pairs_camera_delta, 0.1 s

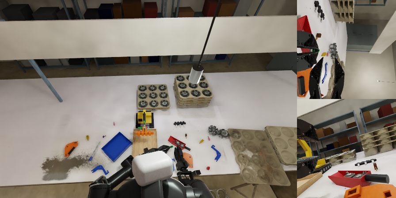R 224 389 1147, -14 -73 67, -27 68 68, 32. L 163 395 1168, 92 -31 23, 39 68 -62, 5. Camera 1258, 0 -64 -77

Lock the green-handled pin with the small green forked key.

R: position x=-17 y=+18 z=+8 rotation rx=-5.1 ry=-5.2 rz=+3.7 grip=+1 | L: position x=+0 y=+0 z=+0 grip=-5
